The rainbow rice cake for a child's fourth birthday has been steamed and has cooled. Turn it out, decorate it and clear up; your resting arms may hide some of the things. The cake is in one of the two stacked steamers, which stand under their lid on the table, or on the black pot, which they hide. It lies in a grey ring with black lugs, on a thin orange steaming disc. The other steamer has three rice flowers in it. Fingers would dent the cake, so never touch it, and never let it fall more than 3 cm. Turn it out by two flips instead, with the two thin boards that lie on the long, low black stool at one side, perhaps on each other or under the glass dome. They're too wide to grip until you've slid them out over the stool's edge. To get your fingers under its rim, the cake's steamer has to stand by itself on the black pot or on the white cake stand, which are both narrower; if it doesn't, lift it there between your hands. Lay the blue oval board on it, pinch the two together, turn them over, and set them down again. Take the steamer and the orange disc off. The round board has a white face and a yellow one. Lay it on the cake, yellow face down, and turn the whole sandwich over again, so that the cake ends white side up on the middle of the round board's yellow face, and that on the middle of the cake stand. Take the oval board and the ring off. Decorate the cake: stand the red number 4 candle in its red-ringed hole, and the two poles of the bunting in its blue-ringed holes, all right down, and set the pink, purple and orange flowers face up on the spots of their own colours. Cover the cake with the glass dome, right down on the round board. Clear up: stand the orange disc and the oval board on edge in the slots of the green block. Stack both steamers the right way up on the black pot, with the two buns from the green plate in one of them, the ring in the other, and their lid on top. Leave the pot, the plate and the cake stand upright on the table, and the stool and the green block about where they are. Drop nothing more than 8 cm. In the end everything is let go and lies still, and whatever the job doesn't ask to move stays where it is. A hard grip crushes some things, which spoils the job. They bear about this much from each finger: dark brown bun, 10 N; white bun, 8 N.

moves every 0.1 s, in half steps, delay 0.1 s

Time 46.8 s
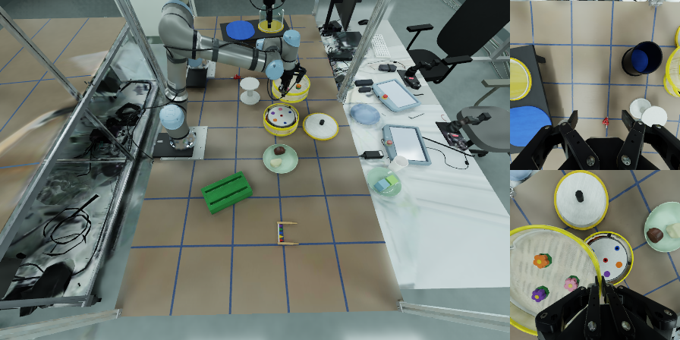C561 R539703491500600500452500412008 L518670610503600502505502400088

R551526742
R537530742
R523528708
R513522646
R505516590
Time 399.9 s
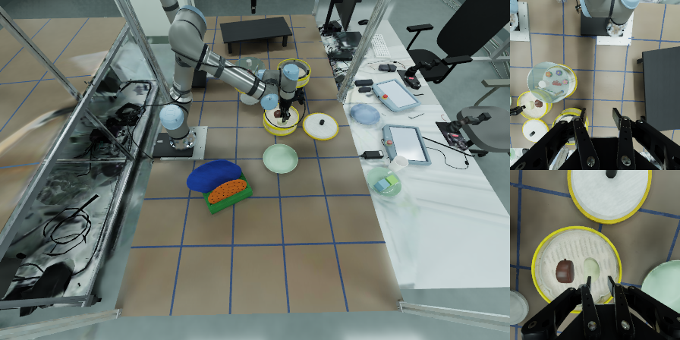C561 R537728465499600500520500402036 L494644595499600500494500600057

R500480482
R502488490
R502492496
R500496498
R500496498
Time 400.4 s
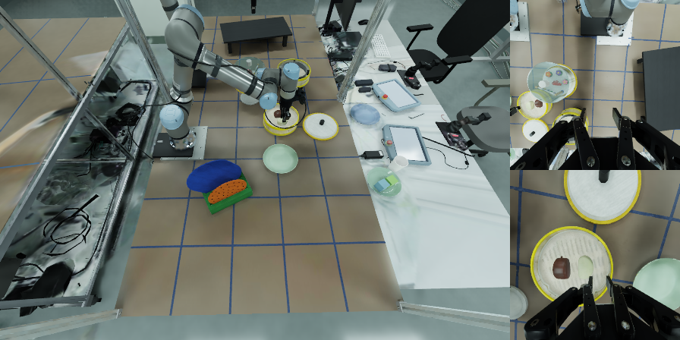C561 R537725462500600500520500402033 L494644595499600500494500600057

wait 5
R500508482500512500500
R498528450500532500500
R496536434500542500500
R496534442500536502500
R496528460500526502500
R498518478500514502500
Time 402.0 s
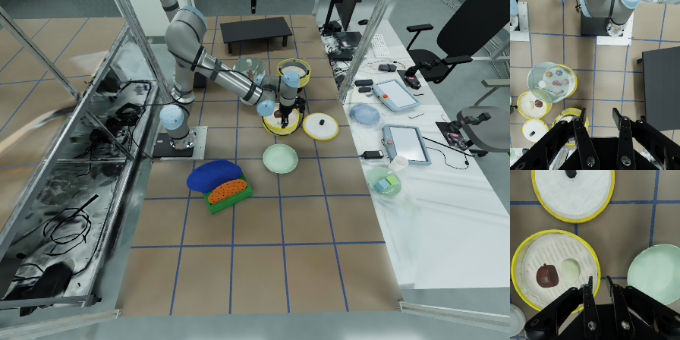C561 R537729453500600500502500400033 L494644595499600500494500600057

R500504500
hold
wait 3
R500512500
R500524500
R500536500
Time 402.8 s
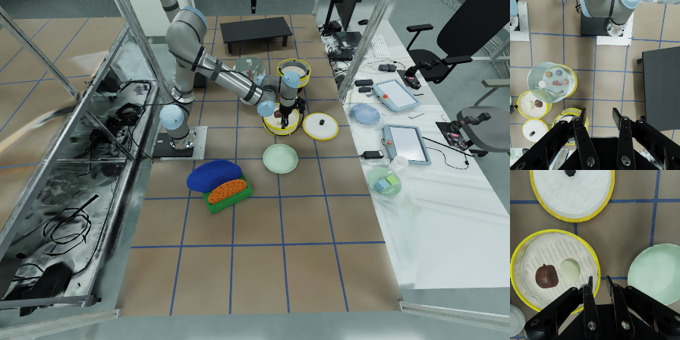C561 R537729453499600500502500400033 L494644595499600500494500600057

R498544500
R498538500
R498540500
R500542500
R500546500
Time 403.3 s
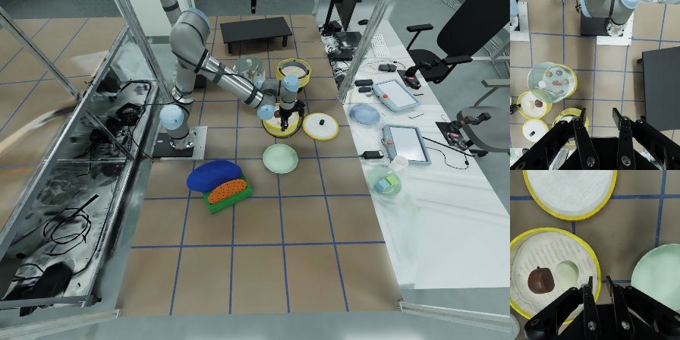C561 R537735453500600500502500400033 L494644595499600500494500600057

R500548500
R498540500
R498528500
R498516500
R498510500500500500467
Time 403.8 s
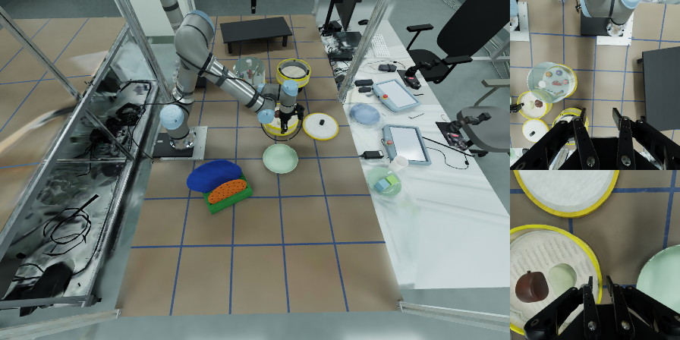C561 R537741453500600500502500400033 L494644595499600500494500600057

R498506500500500500467
R498504500500500500467
hold
R498502500500500500483
R498500500500500500492
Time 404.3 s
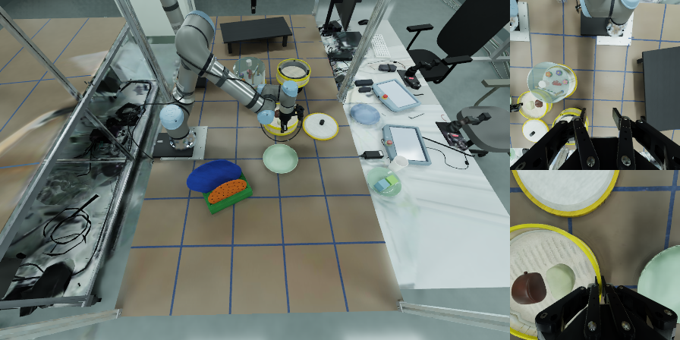C561 R537742453500600500502500400008 L494644595499600500494500600057

R498500500500500500492
R498500500500500500492
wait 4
R498460500
R498420500
R498380500
R502348500
R502332500
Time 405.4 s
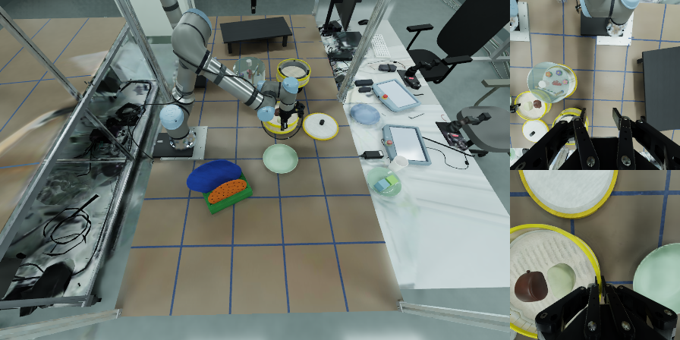C561 R537735453499600500502500400008 L494644595499600500494500600057

R502324500
R502320500
R500318500
R500318500
R500360500
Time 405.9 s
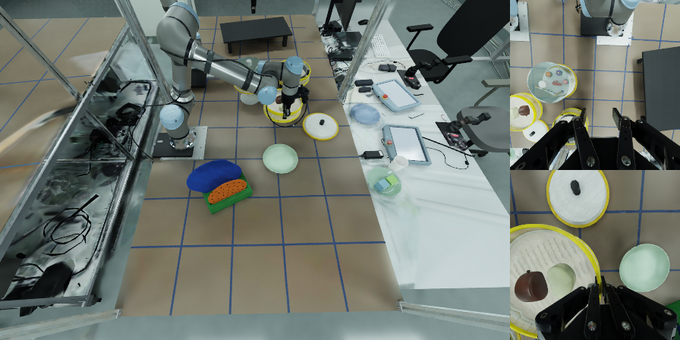C561 R537709453499600500502500400008 L494644595499600500494500600057

R498360500
R498400500
R498428502
R500456502
R500474502
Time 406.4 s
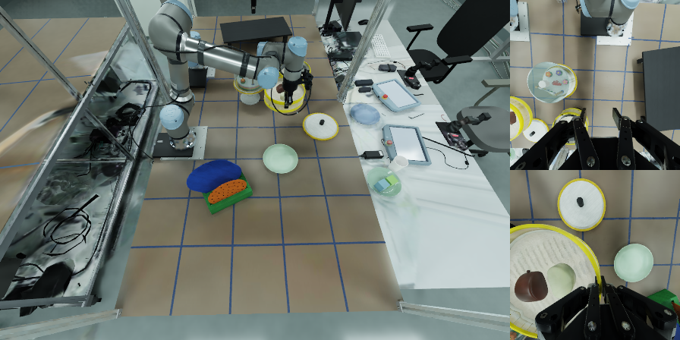C561 R537692453499600500502500400008 L494644595499600500494500600057

R500484502
R500490500
R500492500
R500494500
R500494500
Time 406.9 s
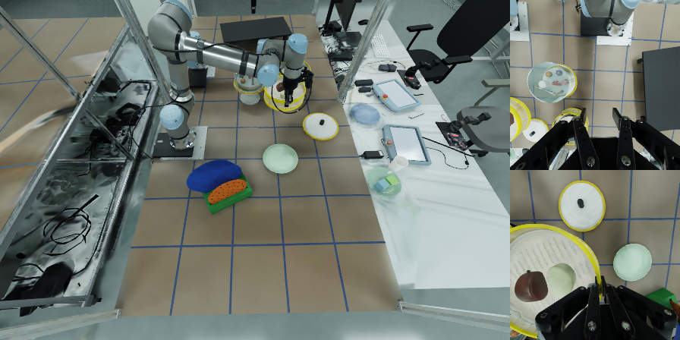C561 R537690453499600500502500400008 L494644595499600500494500600057

R500496502
hold
R504498508
R512498524500504498492
R524498552500510498492
R537502586500518500492
R549506622500526500492
R555510658500532500492
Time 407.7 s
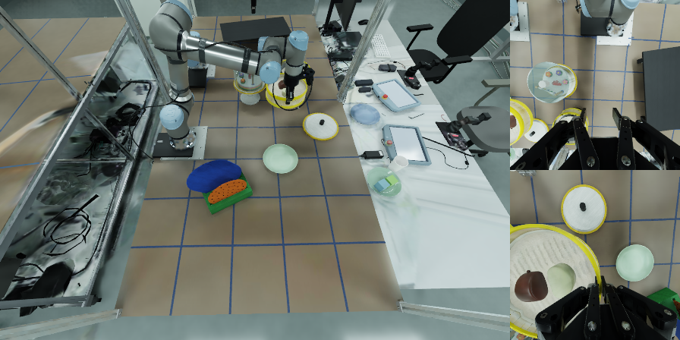C561 R539689458500600500498500400008 L494644595499600500494500600057

R557512688500536500492
R553516716500540500492
R545520734500542500492
R535524748500544500492
R522528752500544500492
